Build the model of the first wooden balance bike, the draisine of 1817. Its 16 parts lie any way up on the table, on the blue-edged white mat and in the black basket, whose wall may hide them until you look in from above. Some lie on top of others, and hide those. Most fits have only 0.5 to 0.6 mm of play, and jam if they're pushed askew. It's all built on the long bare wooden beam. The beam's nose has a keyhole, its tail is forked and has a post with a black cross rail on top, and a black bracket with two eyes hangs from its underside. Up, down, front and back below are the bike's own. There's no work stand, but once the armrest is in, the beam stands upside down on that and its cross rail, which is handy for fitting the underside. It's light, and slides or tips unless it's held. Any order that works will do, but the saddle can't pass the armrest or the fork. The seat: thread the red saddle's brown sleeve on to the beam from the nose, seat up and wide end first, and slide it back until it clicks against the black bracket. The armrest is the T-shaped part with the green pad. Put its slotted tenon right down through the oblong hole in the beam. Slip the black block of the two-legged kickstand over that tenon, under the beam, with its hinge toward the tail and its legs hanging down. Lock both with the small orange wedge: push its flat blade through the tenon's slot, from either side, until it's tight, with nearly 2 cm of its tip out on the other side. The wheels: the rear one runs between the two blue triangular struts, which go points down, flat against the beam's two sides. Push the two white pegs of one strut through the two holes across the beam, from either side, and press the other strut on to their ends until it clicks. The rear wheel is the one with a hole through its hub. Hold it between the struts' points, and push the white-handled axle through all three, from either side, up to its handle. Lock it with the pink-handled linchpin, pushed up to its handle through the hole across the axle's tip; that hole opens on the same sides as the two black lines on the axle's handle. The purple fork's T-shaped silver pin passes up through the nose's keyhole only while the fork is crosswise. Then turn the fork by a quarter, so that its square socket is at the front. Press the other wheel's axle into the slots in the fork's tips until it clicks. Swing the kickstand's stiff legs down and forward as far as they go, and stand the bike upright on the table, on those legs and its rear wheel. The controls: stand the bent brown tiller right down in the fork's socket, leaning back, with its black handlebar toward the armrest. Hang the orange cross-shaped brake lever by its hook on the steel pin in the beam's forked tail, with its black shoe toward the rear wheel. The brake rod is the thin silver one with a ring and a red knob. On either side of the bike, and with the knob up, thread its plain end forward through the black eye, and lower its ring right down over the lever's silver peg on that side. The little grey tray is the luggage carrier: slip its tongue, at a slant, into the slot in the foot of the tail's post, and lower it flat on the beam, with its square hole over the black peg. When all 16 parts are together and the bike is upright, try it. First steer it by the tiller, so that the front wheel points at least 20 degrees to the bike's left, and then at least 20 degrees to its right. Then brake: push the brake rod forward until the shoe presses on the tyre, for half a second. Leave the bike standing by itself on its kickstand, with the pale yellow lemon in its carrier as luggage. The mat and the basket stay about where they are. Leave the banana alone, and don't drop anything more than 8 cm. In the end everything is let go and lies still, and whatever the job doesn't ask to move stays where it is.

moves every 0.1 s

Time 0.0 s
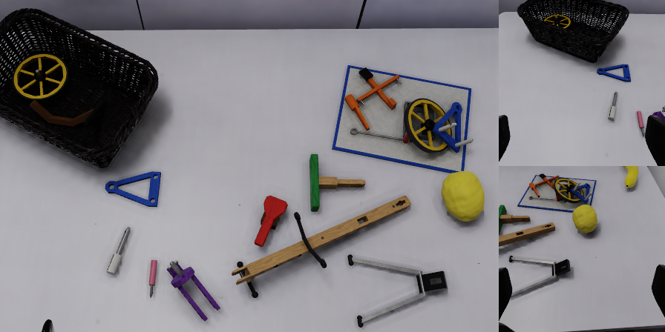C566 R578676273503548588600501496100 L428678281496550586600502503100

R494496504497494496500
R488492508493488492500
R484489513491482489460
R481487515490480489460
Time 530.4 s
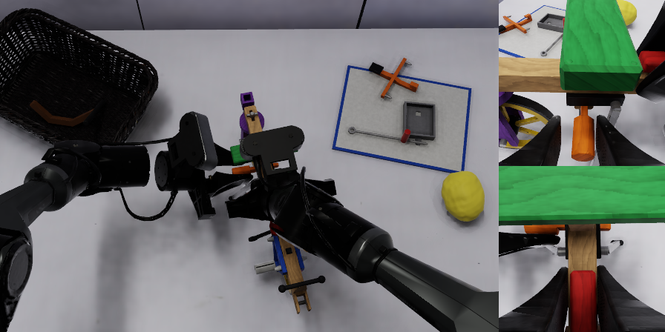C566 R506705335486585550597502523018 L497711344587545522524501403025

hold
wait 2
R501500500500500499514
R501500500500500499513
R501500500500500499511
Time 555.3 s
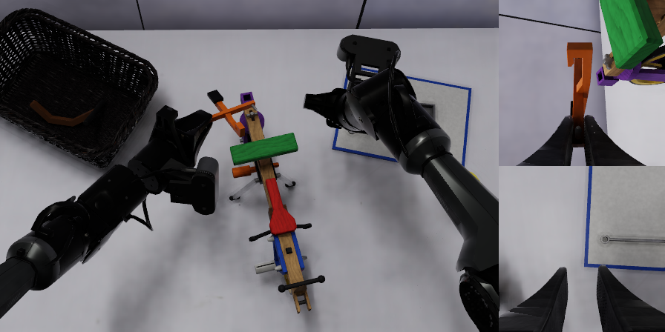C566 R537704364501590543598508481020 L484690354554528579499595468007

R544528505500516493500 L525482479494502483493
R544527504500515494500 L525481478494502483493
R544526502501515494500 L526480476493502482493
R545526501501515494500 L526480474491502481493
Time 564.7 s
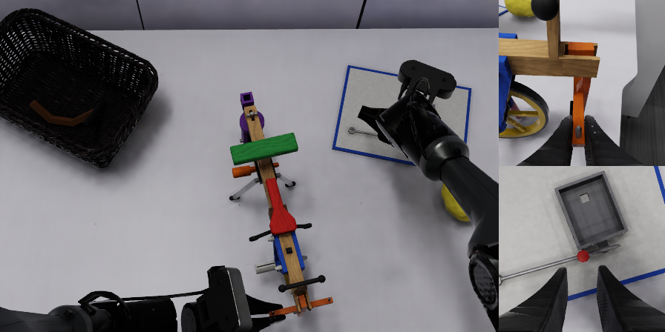C566 R561719364525589539588496453020 L509715291587544520524497403008

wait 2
L499502499
L499502500
L499502500
L499502500
L499502500500500501514
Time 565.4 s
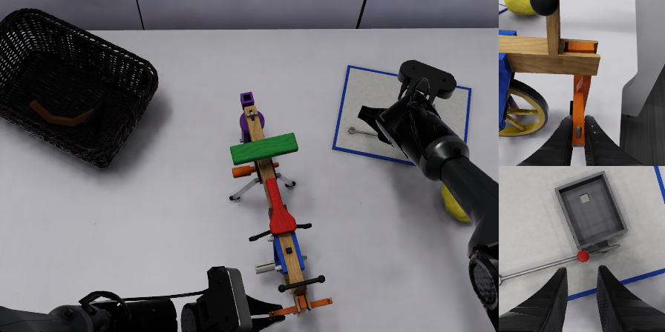C566 R561719364525589539588496453020 L509715291587545520524497403008

L500501500500500501512
L500501500500500500509
hold
hold
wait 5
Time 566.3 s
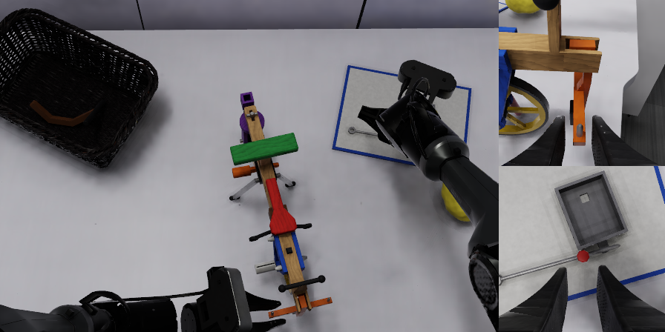C566 R561719364525589539588496453020 L508716291587545520524497403018

R501508503504500499500 L492495498
R502516505508499499500 L484492495
R504520508508499499500 L478486500505500501500
R504521510506499499500 L477482504511500502500
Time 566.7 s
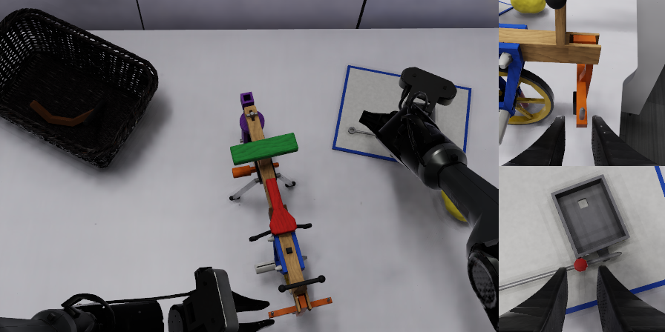C566 R562723365526585545588498453020 L504713291587545522525499403018

R503517509503499499500 L482483514517499504509
R503513507 L486486520521499506509
R503511506 L489489525523498508505
R503510506 L489489528524497508500
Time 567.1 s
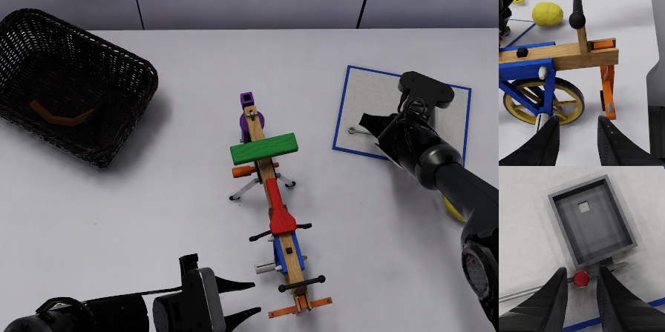C566 R563727367527585546588497453020 L499710296585543531524521405027

R501506505 L491500526520497508500
R500502505 L493509521516499507500
R499499504 L494514516512499505500
R499499504 L496512512509500503500
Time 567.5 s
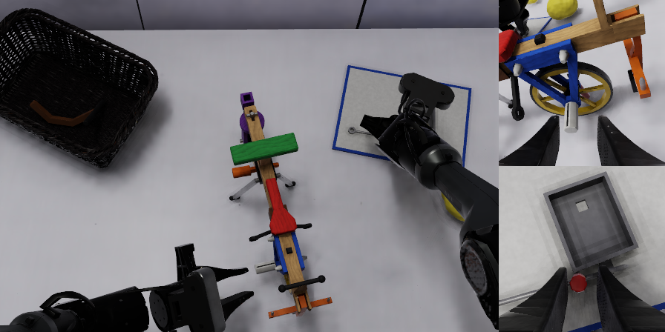C566 R564728367527585546588497453020 L497714302581543540522540411027

R499499504 L497509509507500502500
R499499504 L497508506505500502500
R499499503 L498507504504499501500
L498507504503499501500
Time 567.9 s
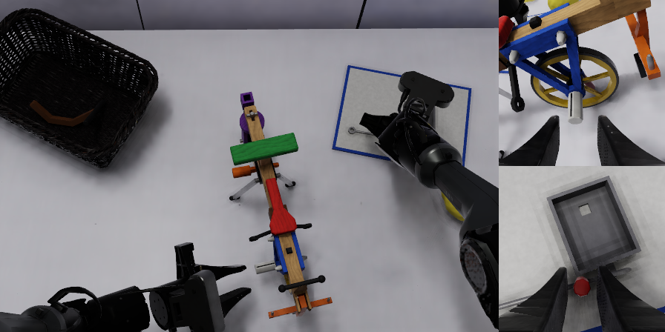C566 R564728368526585546589498454020 L496716304580543542521544413027

L497506504503499501500
L497506504503499501500
L498504503
R500500500500500500480 L499502502
